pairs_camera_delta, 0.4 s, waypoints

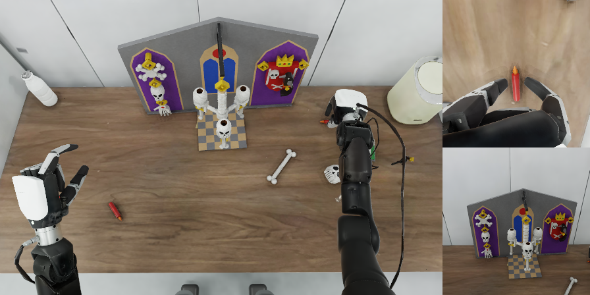R 342 -91 945, 0 40 92, 5 -92 40, 24, tips -8 133 178, -5 177 172, -12 129 110, -34 125 105, -51 127 109. L -318 26 664, 58 -56 60, -10 -77 -63, 50, tips 56 120 171, 51 191 164, 41 131 105, 62 128 97, 78 128 96. Camera 849, 0 -41 -91

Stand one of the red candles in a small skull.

R: position x=+0 y=+9 z=+13 rotation rx=-0.8 ry=+0.5 rz=-0.6 grip=-1 middle middle_x=+0 middle_y=+0 middle_z=+0 | L: position x=+0 y=+0 z=+0 rotation rx=+0.0 ry=+0.0 rz=+0.0 grip=+6 thumb thumb_x=+0 thumb_y=+0 thumb_z=+0 index index_x=+0 index_y=-1 index_z=+0
